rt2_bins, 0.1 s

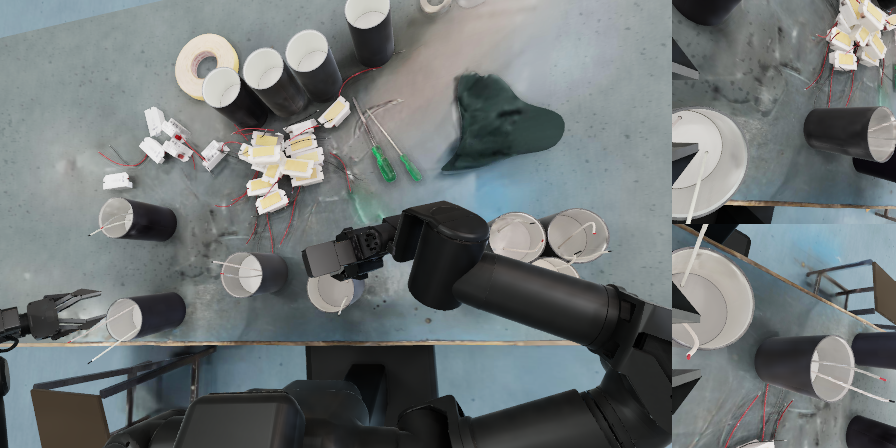R 290 -75 213, -16 63 -76, 97 25 0, 36. L 221 499 205, 18 -62 -76, -96 -27 -1, 47. Camera 284 -228 909, 12 20 -97, -6 -98 -21

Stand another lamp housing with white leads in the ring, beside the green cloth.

0 128 130 127 127 128 130 169 128 128 128 128 128 128 145
